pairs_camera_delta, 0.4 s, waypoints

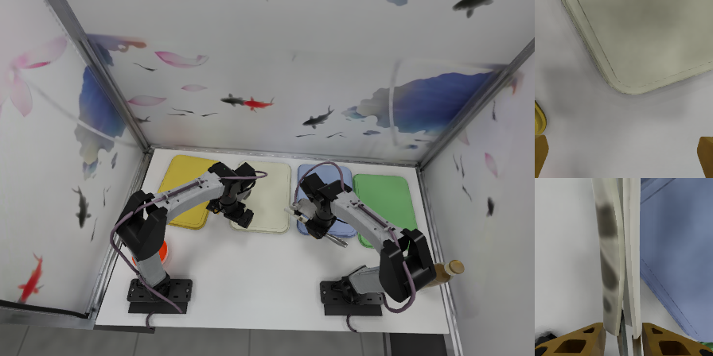R 170 172 929, 0 53 85, 63 -66 41, 22. L -126 134 951, -4 55 83, 89 40 -22, 93. Camera 979, 1 -51 -86

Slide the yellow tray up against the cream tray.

R: position x=-120 y=+66 z=-49 rotation rx=+2.5 ry=-14.7 rz=-20.4 grip=-22 | L: position x=-146 y=-70 z=+25 rotation rx=-0.9 ry=+18.2 rz=+31.8 grip=+1
